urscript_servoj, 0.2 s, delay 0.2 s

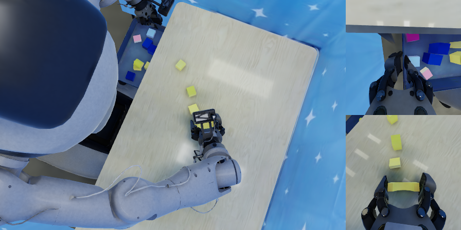R joints -18 -98 -33 -27 -66 -55 -39, 347 127 29, -43 64 -64, 83 55 0, 84. L joints 142 -81 -118 -91 74 -36 -6, 29 423 -63, 53 -12 -84, 0 -99 14, 2. Camera 308 -59 1103, -6 15 -99, 92 39 0
servoj([-0.3159, -1.7121, -0.5679, -0.4783, -1.1529, -0.9531, -0.6727]) # right
rq_move(77) # right
servoj([2.4745, -1.4148, -2.0522, -1.5877, 1.2880, -0.6235, -0.0978]) # left
rq_move(250) # left

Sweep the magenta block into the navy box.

servoj([-0.3632, -1.8356, -0.6041, -0.3962, -1.1892, -0.9641, -0.7004]) # right
rq_move(161) # right
servoj([2.4737, -1.3886, -2.0509, -1.5710, 1.2691, -0.6204, -0.0897]) # left
rq_move(255) # left
